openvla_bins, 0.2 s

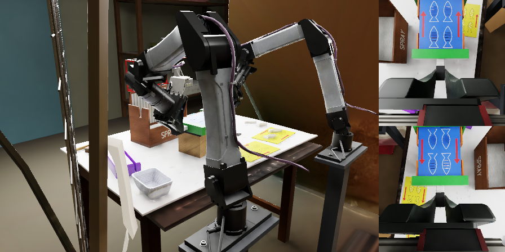R 129 -53 1155, -51 78 -36, -75 -20 64, 22. L -35 6 977, 52 41 75, 75 20 -63, 22. Camera 427, -1 -95 -31

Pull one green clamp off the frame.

130 130 130 128 129 128 22 129 132 127 125 127 129 21
